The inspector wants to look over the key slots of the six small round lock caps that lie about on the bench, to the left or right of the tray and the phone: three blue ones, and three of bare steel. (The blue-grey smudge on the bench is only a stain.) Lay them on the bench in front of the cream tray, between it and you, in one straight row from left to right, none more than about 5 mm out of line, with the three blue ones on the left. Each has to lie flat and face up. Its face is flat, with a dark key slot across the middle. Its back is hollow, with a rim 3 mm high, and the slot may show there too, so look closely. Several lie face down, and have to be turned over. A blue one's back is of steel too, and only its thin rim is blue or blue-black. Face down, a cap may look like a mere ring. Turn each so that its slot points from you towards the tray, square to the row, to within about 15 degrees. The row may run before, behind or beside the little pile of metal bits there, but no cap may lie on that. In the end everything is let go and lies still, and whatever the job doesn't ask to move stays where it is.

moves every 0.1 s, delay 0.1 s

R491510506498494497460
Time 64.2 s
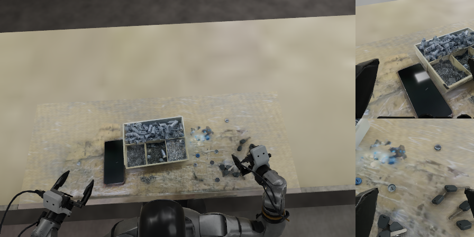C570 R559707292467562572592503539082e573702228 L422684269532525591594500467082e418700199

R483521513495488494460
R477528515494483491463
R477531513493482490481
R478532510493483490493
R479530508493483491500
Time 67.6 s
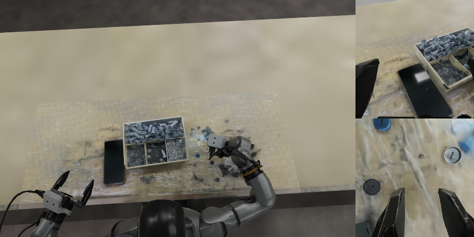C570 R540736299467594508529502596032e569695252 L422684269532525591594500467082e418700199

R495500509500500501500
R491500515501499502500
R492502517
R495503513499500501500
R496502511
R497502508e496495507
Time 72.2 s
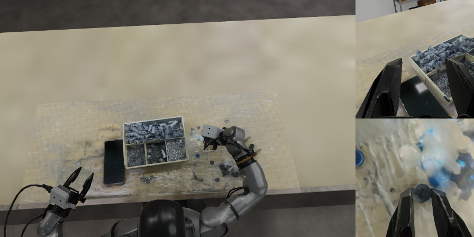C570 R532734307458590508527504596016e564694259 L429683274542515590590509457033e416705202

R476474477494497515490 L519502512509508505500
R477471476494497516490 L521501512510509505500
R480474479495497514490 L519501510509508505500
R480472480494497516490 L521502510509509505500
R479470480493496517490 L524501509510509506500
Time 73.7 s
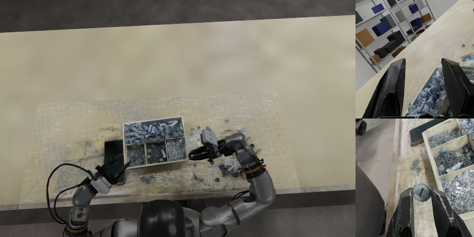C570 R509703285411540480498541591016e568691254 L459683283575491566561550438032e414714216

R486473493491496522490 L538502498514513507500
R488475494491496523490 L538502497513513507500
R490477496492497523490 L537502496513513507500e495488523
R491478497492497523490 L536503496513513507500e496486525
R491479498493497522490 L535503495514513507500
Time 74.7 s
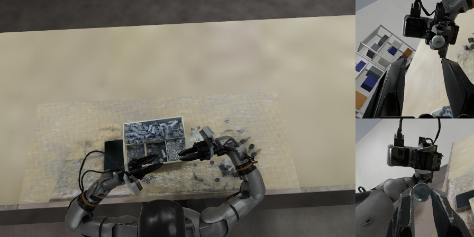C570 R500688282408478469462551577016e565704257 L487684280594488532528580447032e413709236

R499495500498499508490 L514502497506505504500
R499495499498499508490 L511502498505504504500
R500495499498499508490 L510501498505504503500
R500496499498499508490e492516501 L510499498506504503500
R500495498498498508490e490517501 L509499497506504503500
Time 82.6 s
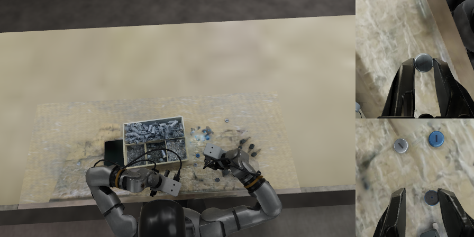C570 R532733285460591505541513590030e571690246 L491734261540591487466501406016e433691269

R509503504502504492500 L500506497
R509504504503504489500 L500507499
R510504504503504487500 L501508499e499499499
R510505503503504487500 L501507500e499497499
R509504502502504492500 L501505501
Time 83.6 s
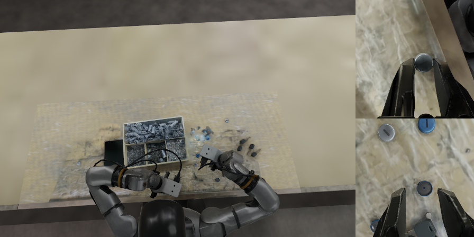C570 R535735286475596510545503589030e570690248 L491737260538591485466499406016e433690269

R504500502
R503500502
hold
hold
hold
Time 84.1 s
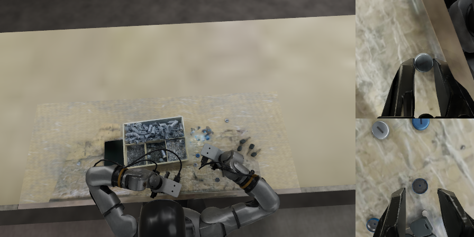C570 R536735286477597511547502588030e570690248 L491737260539591485466499406016e433690269

hold
R499504500 L502502502
R499508499 L504504504500500500490
R498510499 L505505505
R497508500 L504504505500500500504
R496505500 L502503504
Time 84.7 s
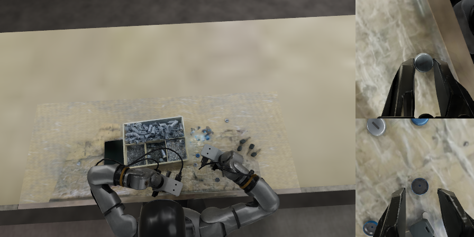C570 R536738286477597510547502588030e570691248 L493738261539591485466499406016e434691270

R497505500 L501502502
R498507499 L500502501500500500490
R498506499
R498503500 L500501500500500500504
R497500501
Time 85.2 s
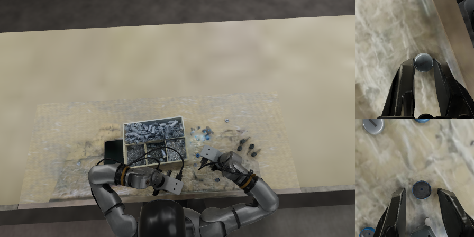C570 R536740286477597510548502588030e570693248 L493739262539591485466499406016e434692270

R498500500 L500501500500500500490
R498501500e500495499
R498501500500500501479e500495499 L500501500500500500514
R498501498499500501479 L500500500500500500510
R499501499499500501489 L500500500500500500506
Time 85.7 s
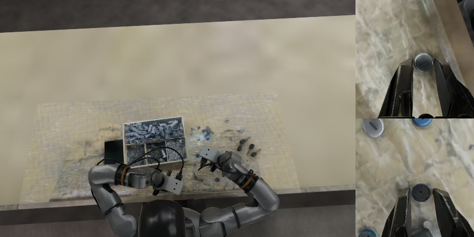C570 R535740286477597511547501588019e570692248 L493739262538591485466498406022e434692270

R500501500500500500493
R500501500500500500493
R500500500500500500493
hold
hold
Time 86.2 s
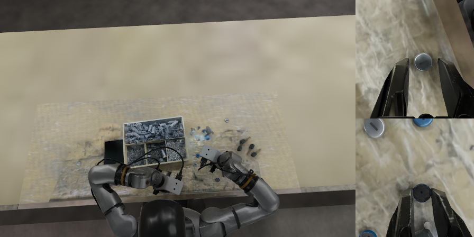C570 R535740286476597511547501588016e570691248 L493739262538591485466498406025e434692270

hold
hold
R500493500 L500493500
R500486499 L500486500
R494477499497500507490 L501478506503500494506
R488472498494500515490 L500475512505499489506
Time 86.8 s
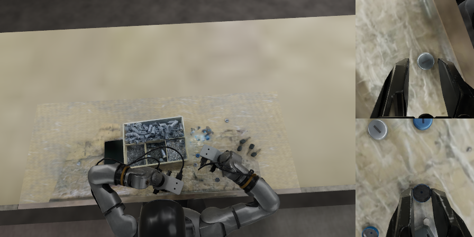C570 R535737286476596510546502589016e570690248 L493737262539591486466500406026e434691269

R483467500493500520490 L502472516508500484500
R481465500493499522490 L504471516510501483500
R480466500493499522490 L504470514510501483500
R480467499493499522490 L504470513510501483500
R479468499493499522490 L505470512510501484500
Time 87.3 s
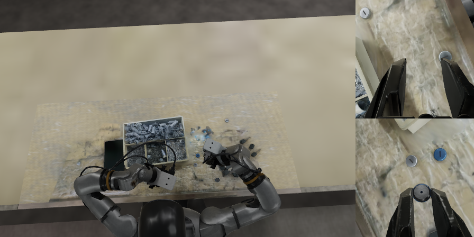C570 R528724285449586499542526587016e570688249 L493725269559581496470517406030e424689261

R479468498492499523490 L505470512510501484500
R479470498492499523490 L505471511510501483500
R480470498493499523490 L504472511510500483500
R481472498493499522490 L505473510511500483500
R483473497493498522490 L506474510511500483500
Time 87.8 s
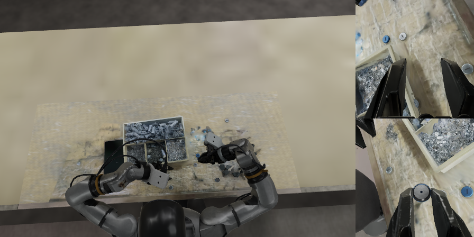C570 R519713285424564489529548583016e569690252 L495714273576564506476536410030e418691254

R484476497492498522490 L507476509510500483500
R485477497492499523490 L506477508510500483500
R485479497492499523490 L506478508510499483500
R486480497493499523490 L506479508511499483500
R488481497494498523490 L506481507511499483500e498516496
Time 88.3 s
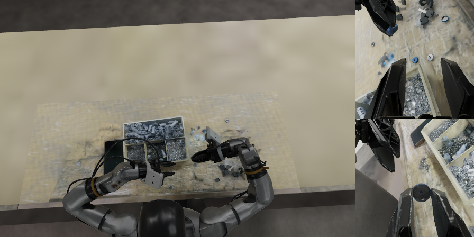C570 R511705284407531481508567574016e568697254 L498704277591539514489554416030e416695250

R489482497494498523490 L506483506511499483500e499518497
R491484498495499522490 L506485505511499484500
R492485498495499521490 L506486503511500485500
R495488498497499515490 L504490501508500489500
R495489498497499516490 L503491502508500488500
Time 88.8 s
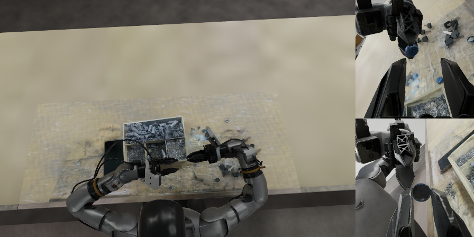C570 R507701283402500479486574566016e566706253 L500699279597515518504565424030e416703249

R495490498496499519490 L504492502508499487500
R496490498494498522490 L504494502509499484500
R498490498494498523490 L503495501510499484500
R500491498497499515490 L501497500507500490500
R500493498500499508490 L500497499504501496500
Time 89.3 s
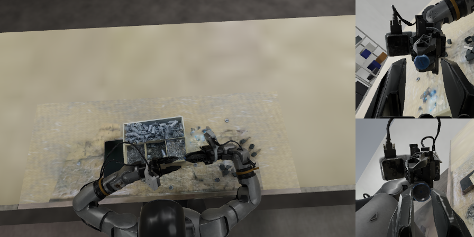C570 R505699283406471480465573558016e564713253 L502697280598493521520571432030e417710248

R500493497502499503490
R500494497
R500494497 L501500497
R500494497 L501500497
R500496497 L501500498
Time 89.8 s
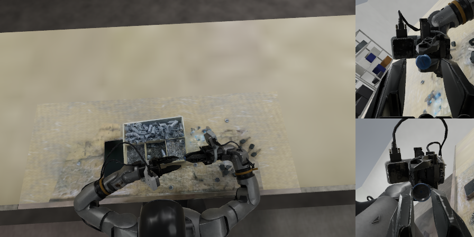C570 R505699283407470480464572559016e564714252 L502696280598492520520571433030e417711248

R500497498
R500498499
hold
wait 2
L504501502500497502500
L507502505500496504500
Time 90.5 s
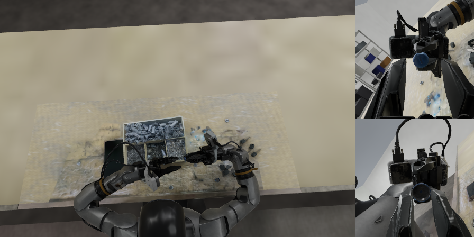C570 R505698283407469479463572559016e564714252 L502697280598492520520571433030e417711249

L508503506500495505500
L507504507499495504500
L505504506499496503500
L506502505500497502500
L506502505
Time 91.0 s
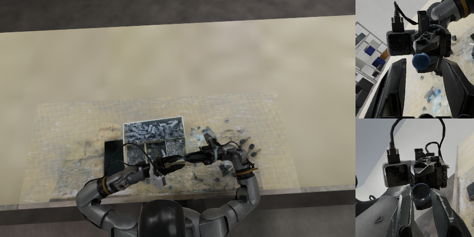C570 R505698283407469479463571559016e564714252 L505698282597497525519572433030e419710252

L505501504
L502501503
L501500503
L500500503
L500499502
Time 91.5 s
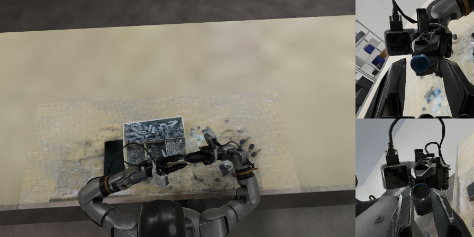C570 R505698283407469479463571559016e564714252 L507698283597498526519572433030e420710254

L500499502501499500479
L500499502501500500479
L500499501501500500488
L500501500500501501494
L500501500500500501494
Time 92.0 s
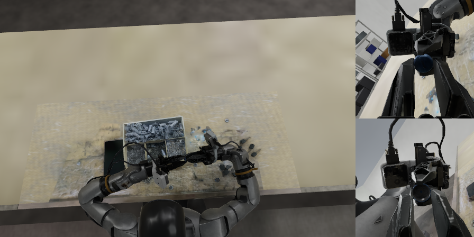C570 R505698283407469479463571559016e564714252 L507698283596497527520572434016e420711254

L500501500500500501494
L500501500500500500504
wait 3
R500500500500500499515
R500500500500500500515
R500500500500500500511
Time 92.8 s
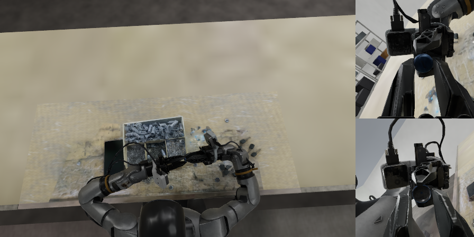C570 R505698283407469479463572559024e564714252 L507698283597498526519573434016e420711254

hold
hold
hold
hold
R507501503 L497499499
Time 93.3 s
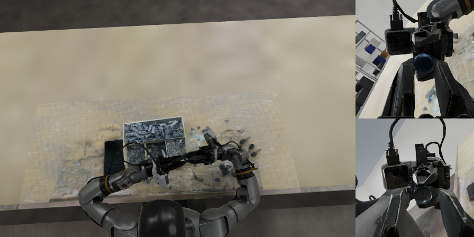C570 R505698283407469479463571559030e564714252 L507698283596498526519572434016e420710254

R513502506 L495499497
R507511505503500494500 L487504491502505506500
R497518502507500490500 L482508485505512512500
R492522498510499487500 L478512483506515515500
R493523495511498486500 L478513483506516515500
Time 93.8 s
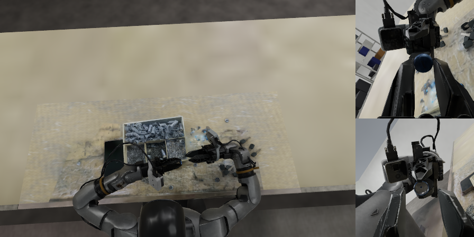C570 R507701284406476477467571562030e564712253 L502701280598507520507576436016e417708250

R496523492511498486500 L477516483505516515500
R499523491511498486500 L477517484505516515500
R502524490511499486500 L476518486506516515500
R504524489511499486500 L476518487506516516500
R506523488511498487500 L476519488506515516500
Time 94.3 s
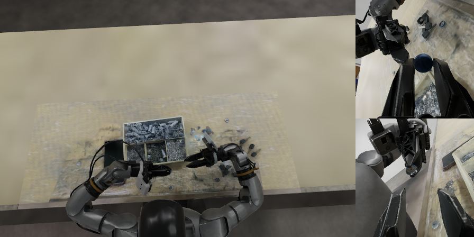C570 R507712279404502472480565573030e566711250 L491710272595532495470579447016e414704245

R508521488511498487500 L477520489506514517500
R511521488512498487500 L478521489506514517500
R512520488512498487500 L479520490506515517500e502503505
R514519489512498487500 L480520491506515517500e503502506
R515518489512498487500 L481518492506514517500
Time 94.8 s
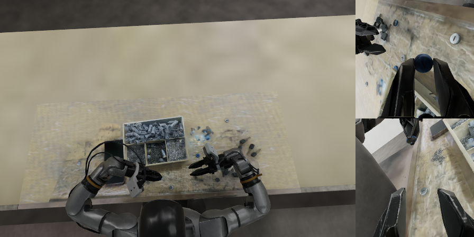C570 R511721273407525471489556582030e570707244 L482719267580556478440572465016e415703247

R517517490512498487500e509481484 L482518492507514518500
R517515491513498487500e508479484 L484518491505514517500
R518514492513498487500 L486517492505514517500
R518514493512498488500 L486516493506514517500
R520512496513498487500 L487515493506514518500e504488510
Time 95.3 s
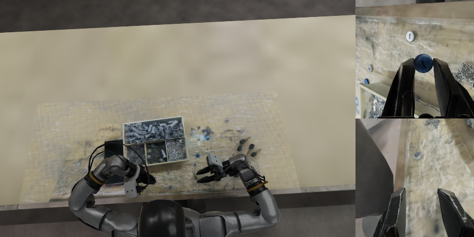C570 R518728269414544474496545589030e573700238 L476726265560575471420558485016e416703250

R520511497513498487500 L488515492506514518500e504486510
R521509499514498487500e501477487 L489515492505514518500
R521508500514498487500e500478487 L490515491504513518500
R521506502514498487500 L492512493505513518500
R520504504514498487500 L492511494506513518500
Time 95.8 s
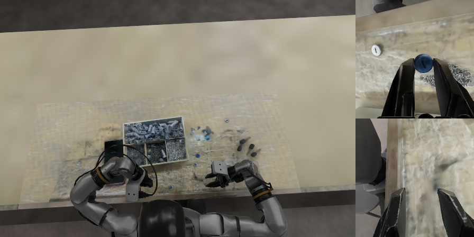C570 R528733266425563479501532595030e574692231 L471732262531591471407535510016e419698256

R521503506514498486500 L493511493505513518500
R521502505513498487500 L493510494504512517500
R515501504509499490500 L495507495502508512500
R514502504508499491500e499494494 L496505497502507511500
R513502503506500491500e499492495 L497503498503507511500e512485510
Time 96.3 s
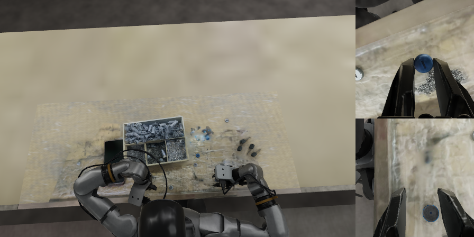C570 R535734266438578489502515599030e574691226 L469735260504597477405511531016e424691262

R513502504507500491500 L497503498503507511500
R509500505506500494500 L497503497501504508500
R509501504505500494500 L497505498500501504500
R509502503505500493500 L498506500e503491500
R510502502506500492500 L498508500e503490500
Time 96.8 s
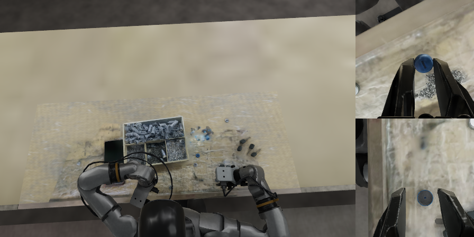C570 R538734268446584495501506600030e573690224 L469737260493598481407501538016e428687265

R510502502505501493500 L498508499
R507502501503501495500e499494496 L498506498
R505502501501501497500e499493498 L499502500
R503501501
R502499503
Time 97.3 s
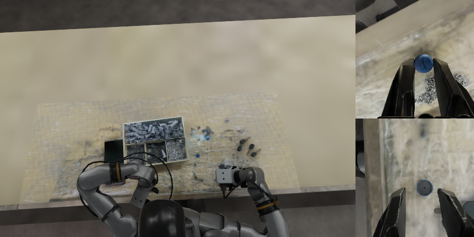C570 R540735268452588498500502600030e573689223 L468739260492598481407500538016e428686265

R502501501
R502501501
R502501500
hold
hold
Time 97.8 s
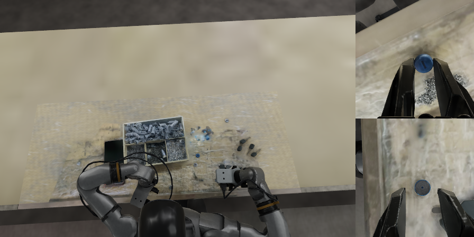C570 R540734268452588499501502600030e573689223 L468739260492598481407500538016e429686265

hold
R499504501 L501502500
R498508501 L501503500
R497510500 L501504501
R497509500 L501504501e504490501
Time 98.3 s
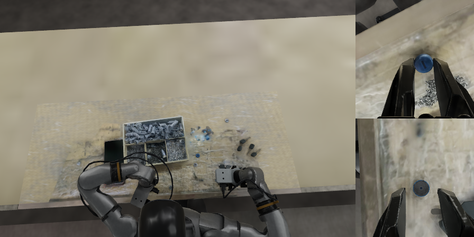C570 R540736268452588500501501600030e573689223 L468739260492598480407500538016e429685265

R498506500 L501503501e505487500
R499507499 L499503501
R499508499 L499504499
R499506499
R499503499 Le504491500
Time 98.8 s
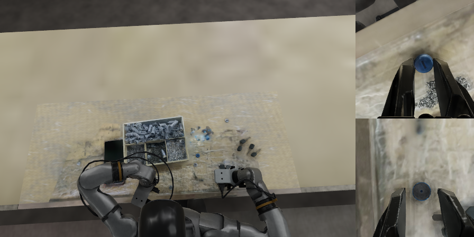C570 R540739268452588500501501600030e573688224 L469740260492598480407500538016e430683265

R500502499 L500502500e504490500
L499503500
L499503500
R500501500499500500479 L499502500499500500514
R499501500500500500479 L499502499499500501510
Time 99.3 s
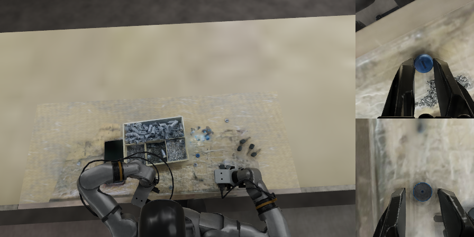C570 R540739268452588499501501600026e573688224 L469740260493598480408501538018e431681265

R499500500500500500489 L498503500500499501505
R499500500500500501493 L496503501
R500500499499500500493 L496503501
R500500499499500500493 L496503501
L496503501
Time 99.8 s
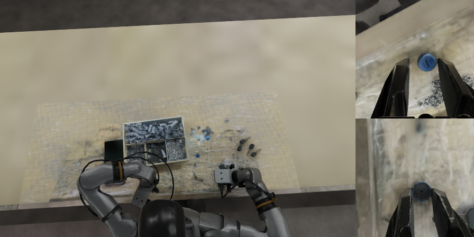C570 R540740268452588499501502600017e573688224 L470740260494598480408503539024e431680265

L496503501
L496503501
L496503501
L496503501
L496503501
L496503501
L496503501
R500493500 L496496501
R500486500 L496489501
R492476502500501508490 L502477501497497495506
R483470502498502516490 L512467499493495485506
R477466503497503521490 L517463501491494480500
